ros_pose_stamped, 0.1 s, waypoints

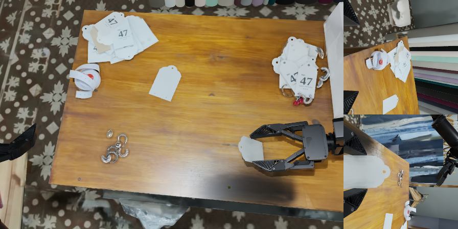R 324 -110 65, -4 96 -28, 100 4 -1, 59. L 378 426 167, 75 -36 -56, -41 -91 3, 103. Camera 151 26 879, 31 8 -95, 3 -100 -7
right_pose: {position: {x: 0.3244, y: -0.1095, z: 0.0649}, orientation: {x: -0.555, y: -0.576, z: -0.414, w: 0.435}}
right_gripper: {position: 0.0587}
left_pose: {position: {x: 0.3780, y: 0.4261, z: 0.1671}, orientation: {x: 0.865, y: -0.181, z: 0.455, w: 0.112}}
left_gripper: {position: 0.1030}

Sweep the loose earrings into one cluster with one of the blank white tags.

right_pose: {position: {x: 0.3239, y: -0.0705, z: 0.0628}, orientation: {x: -0.558, y: -0.572, z: -0.415, w: 0.436}}
right_gripper: {position: 0.0447}
